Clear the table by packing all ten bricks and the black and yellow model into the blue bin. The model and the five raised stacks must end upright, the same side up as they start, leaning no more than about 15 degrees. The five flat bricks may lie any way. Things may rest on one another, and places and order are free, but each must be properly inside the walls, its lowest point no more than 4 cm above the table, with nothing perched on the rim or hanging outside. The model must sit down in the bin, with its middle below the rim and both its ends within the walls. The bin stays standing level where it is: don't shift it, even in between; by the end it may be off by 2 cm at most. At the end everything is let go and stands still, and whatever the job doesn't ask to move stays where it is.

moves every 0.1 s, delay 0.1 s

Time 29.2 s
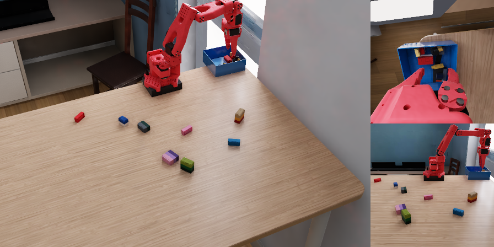C540 R537700574500600500473500596038

R500498429501536499500
R493498428500537499500
R485498431500538499500
R479499435500538499500
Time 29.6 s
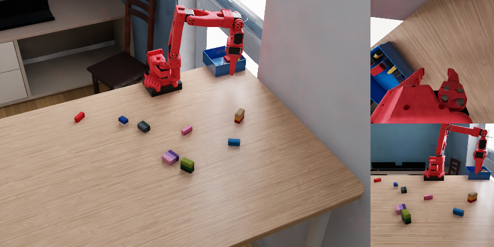C540 R536700546499600500522500597038

R472498442500538499500
R468498446500538499500
R464499452499537499500
R460500456499537499500
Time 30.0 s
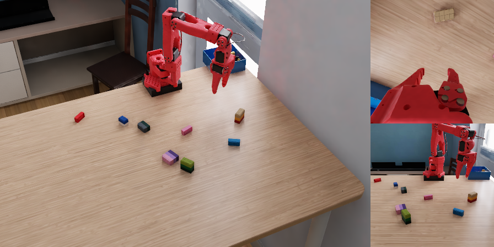C540 R524700522499600501569500572038

R456499463499537499500
R454499466499537499500
R451499471499537499500
R449499474499537499500
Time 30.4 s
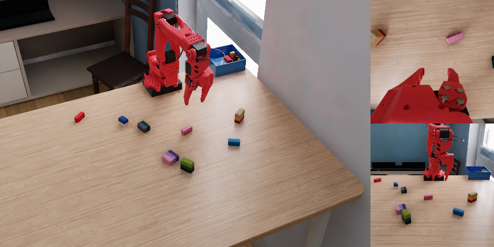C540 R506700507500600501596500527038

R447500481499537500500
R443502486499537500500
R441505491499537500500
R440507496499537500500
